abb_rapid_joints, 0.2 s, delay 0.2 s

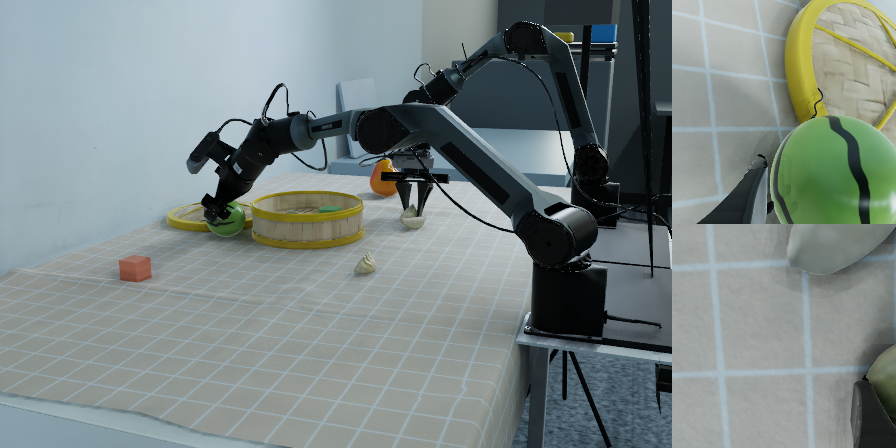R joints 3 112 -69 19 53 -99, 348 -227 17, -2 25 -97, 100 2 -2, 22. L joints -16 147 -130 -41 30 7, 637 55 83, 65 -50 -57, -14 -82 55, 95. Camera -70 1241 368, 36 -90 -24, -93 -37 -1
T_ROB_R: MoveAbsJ [3.5,112.0,-69.0,18.6,52.9,-98.6], vmax, fine, tool0;
T_ROB_R: g_MoveTo 21.5;
T_ROB_L: MoveAbsJ [-15.6,146.7,-129.8,-40.7,29.9,6.5], vmax, fine, tool0;
T_ROB_L: g_MoveTo 95.2;

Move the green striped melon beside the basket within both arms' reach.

T_ROB_R: g_MoveTo 14.1;
T_ROB_L: MoveAbsJ [-15.6,153.5,-138.6,-39.9,33.1,4.4], vmax, fine, tool0;
T_ROB_L: g_MoveTo 94.1;
